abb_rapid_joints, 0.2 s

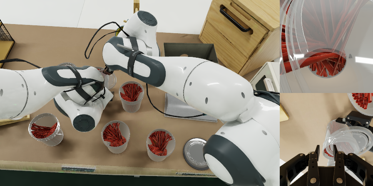R joints 45 28 -9 -90 33 135 121, 568 143 136, 10 46 -88, -98 20 -1, 36. L joints -13 7 -14 -141 122 155 -141, 528 187 11, 77 5 -64, 5 -100 -1, 85. Camera 2 6 857, 53 -1 -85, 3 -100 4
T_ROB_R: MoveAbsJ [45.5,28.3,-9.5,-89.8,32.8,135.4,120.8], vmax, fine, tool0;
T_ROB_R: g_MoveTo 35.8;
T_ROB_L: MoveAbsJ [-13.2,6.5,-13.8,-140.6,121.7,154.9,-140.7], vmax, fine, tool0;
T_ROB_L: g_MoveTo 85.4;

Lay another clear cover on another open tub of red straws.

T_ROB_R: MoveAbsJ [45.4,27.3,-9.5,-91.7,33.3,136.1,120.7], vmax, fine, tool0;
T_ROB_R: g_MoveTo 35.0;
T_ROB_L: g_MoveTo 45.6;
